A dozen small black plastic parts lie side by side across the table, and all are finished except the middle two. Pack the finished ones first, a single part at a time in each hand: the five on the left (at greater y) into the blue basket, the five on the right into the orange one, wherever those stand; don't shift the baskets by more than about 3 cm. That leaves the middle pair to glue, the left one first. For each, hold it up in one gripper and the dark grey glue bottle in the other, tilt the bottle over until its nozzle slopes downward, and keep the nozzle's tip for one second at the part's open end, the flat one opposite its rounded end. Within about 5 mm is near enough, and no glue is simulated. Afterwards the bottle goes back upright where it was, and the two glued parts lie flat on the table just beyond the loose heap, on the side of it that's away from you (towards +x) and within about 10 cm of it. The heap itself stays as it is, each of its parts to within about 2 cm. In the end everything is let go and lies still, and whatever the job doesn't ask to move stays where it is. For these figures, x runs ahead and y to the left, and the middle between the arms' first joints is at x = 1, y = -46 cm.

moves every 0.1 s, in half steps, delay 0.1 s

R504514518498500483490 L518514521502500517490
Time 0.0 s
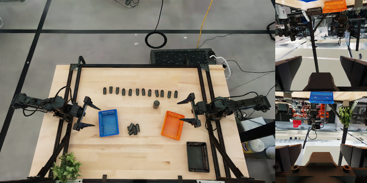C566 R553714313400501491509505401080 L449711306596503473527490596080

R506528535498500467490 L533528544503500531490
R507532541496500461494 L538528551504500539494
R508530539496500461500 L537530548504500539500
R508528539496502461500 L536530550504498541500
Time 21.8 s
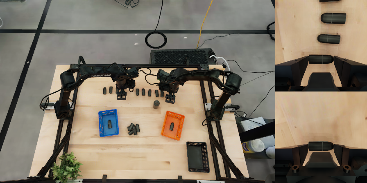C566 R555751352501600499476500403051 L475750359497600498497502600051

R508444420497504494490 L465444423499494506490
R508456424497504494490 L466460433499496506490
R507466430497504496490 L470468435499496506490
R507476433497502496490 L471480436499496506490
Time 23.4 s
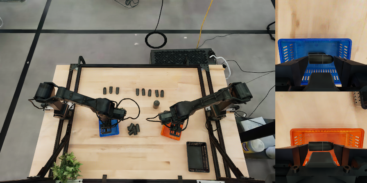C566 R560745304512599497469501405051 L453745310485599498487500599051

R502540480 L489540478
R500522488 L498522487
R500518496 L498520495
R500520500 L500522500
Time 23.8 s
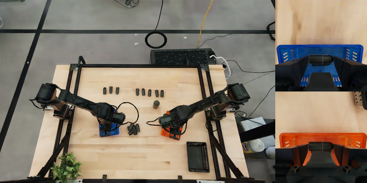C566 R560751301512599496469500405051 L452751307485599498487500599051

R500520500 L498524499
R501514498 L498518499
R501512498 L499514497
R500510500 L498512499
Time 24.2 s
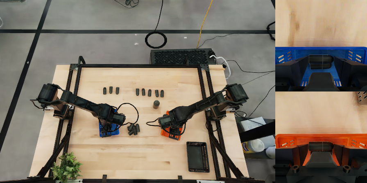C566 R560754301512599496469500405051 L451755307485599498486500599051

R500508500 L500512500
R500508500 L498512499
R501510498 L500510500
R501508498 L500510500
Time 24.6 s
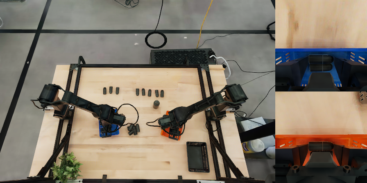C566 R560756301512599496469500405051 L451757307485599498486500599051

R501504498 L498506499
hold
hold
hold
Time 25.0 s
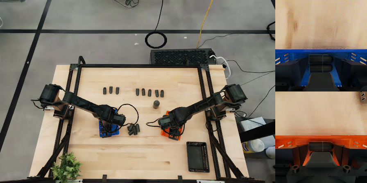C566 R560757301512599496469500405051 L451758307485599498486500599051

R500500500500500500520 L498500499500502500520
R500500500500500500520 L500500500498500499520
R500500500500500500517 L500500500497500501517
hold
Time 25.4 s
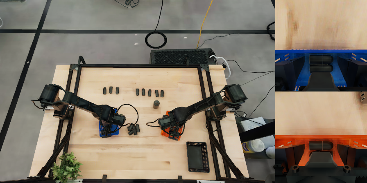C566 R560757301512599496469500405068 L451758307485599497486501599068

hold
hold
hold
R500462504 L499468502
R500424509 L500434504
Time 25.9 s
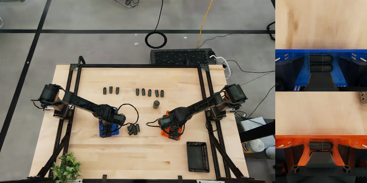C566 R560756301512599496469500405069 L452757307485599497486501599069

R493408533501494503500 L505414528502504497500
R488416555503488504500 L510412551503506495500
R481440567502488505500 L517436564501506494500
R483464568502488505500 L516460566500506496500
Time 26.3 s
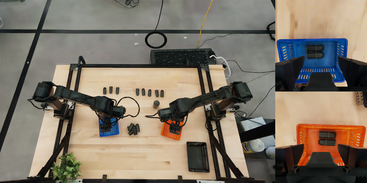C566 R558740308511599497474500404069 L453742313486599497489501599069

R485480556501492503500 L512476557500506496500
R484488557503490504500 L515486559502506497500
R482496565503490504500 L516496566502506497500
R484500562503492504500 L516498562502504497500
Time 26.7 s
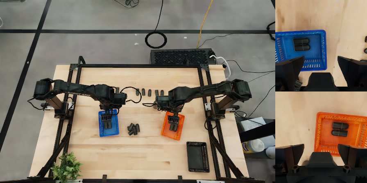C566 R554736320508600497480499402069 L456737325489599497492502600069

R483504559501490503500 L516504562500506496500
R481508563500490504500 L517508564500506496500
R479512571502490505500 L517512571502506497500
R479512571503490504500 L518510570502506497500
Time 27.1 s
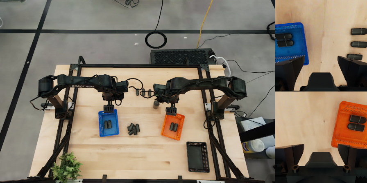C566 R551737333506600498487498401069 L459738338492600497496502600069

R480510569503490504500 L518512570502506497500
R481510567503490504500 L520510571501508494500
R481514567503490504500 L517514571500506496500
R482514565503490504500 L518514567502506497500
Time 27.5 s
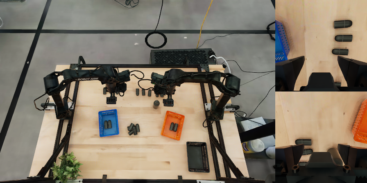C566 R546740346503600499493499400069 L463741352494600498501502600069

R488510542501492503500 L512510541
R490516531501494503500 L510516531502504497500
R489524528502494501500 L510524528
R492526530502496501500 L506526531501504498500
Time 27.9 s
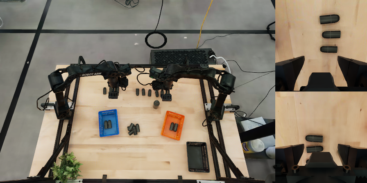C566 R544743355501600499499499400069 L465744360496600499503501600069

R496518520 L504518521
R497516510499496502500 L503516511
R500518504 L503520504
R501520503 L502518501499502497500
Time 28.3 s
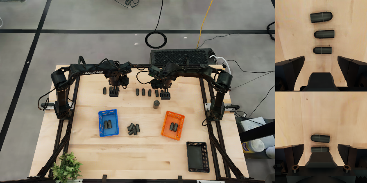C566 R543747358500600500501500400069 L466748364497600499505501600069

R499514502 L501514503
R500514500500498500500 L502512501
R500510500 L502510501
R502510501 L500512500
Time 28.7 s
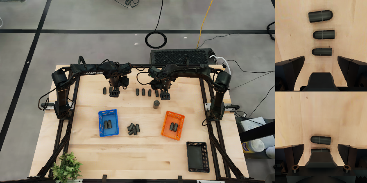C566 R543750359500600499502499400069 L466751364498600499505502600069

R501510503 L499512502
R500510500 L501510503
R501508498 L500506500
hold
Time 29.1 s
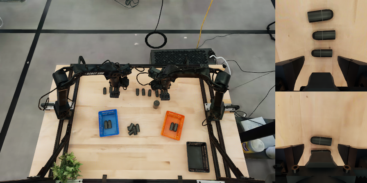C566 R543752359500600499502499400069 L466753364498600499505502600069

hold
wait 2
R500510500 L502510501
R500518500 L500516500
R500522500 L500518500
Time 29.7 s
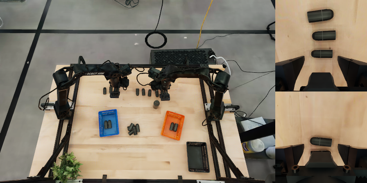C566 R543753359500600499502499400069 L466754364498600499505502600069

R502518501 L500516500
R502514501 L502514501
R498510499 L500510500
R500510500 L500508500
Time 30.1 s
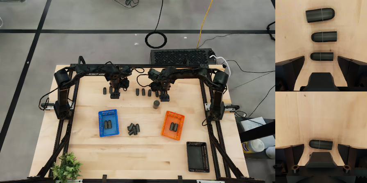C566 R543757359500600499502499400069 L466757364498600499505502600069

R499510502 L500510500
R500510500 L500510500
R501508498 L500508500
hold
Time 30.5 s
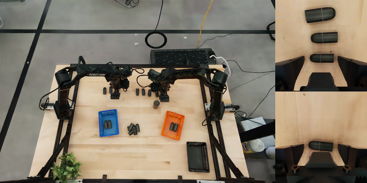C566 R543758359500600499502499400069 L466759364498600499505502600069

hold
hold
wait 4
R499500502502498501460 L500500500500500500460
R502500501502498501460 L500500500501500498460
